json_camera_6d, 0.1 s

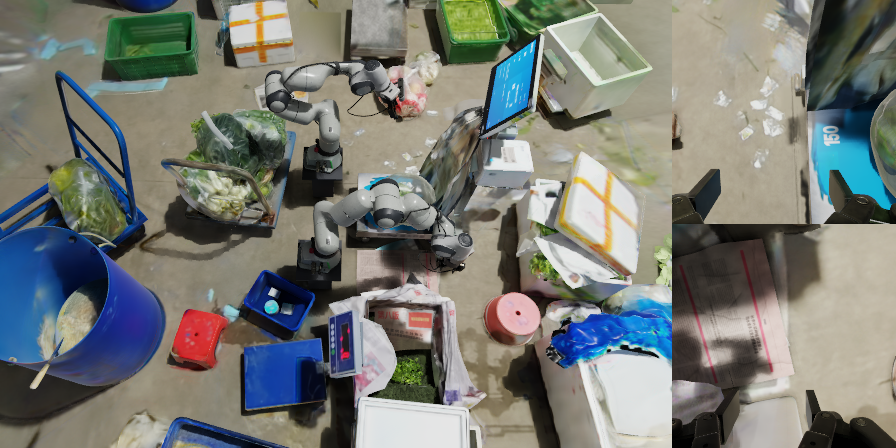R 569 235 2253, 1 47 88, 97 19 -11, 58. L 311 -579 2270, 43 40 81, -4 90 -43, 88. Camera 2413, 1 -45 -89
{"right": {"position": [0.569, 0.235, 2.253], "rotation": [0.222, -0.861, 0.457, 0.975, 0.194, -0.109], "gripper": 0.058}, "left": {"position": [0.311, -0.579, 2.270], "rotation": [0.903, -0.148, -0.403, -0.043, 0.903, -0.428], "gripper": 0.088}}

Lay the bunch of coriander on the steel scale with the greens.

{"right": {"position": [0.537, 0.238, 2.173], "rotation": [0.314, -0.812, 0.492, 0.949, 0.286, -0.135], "gripper": 0.064}, "left": {"position": [0.311, -0.579, 2.270], "rotation": [0.903, -0.148, -0.403, -0.043, 0.903, -0.428], "gripper": 0.088}}
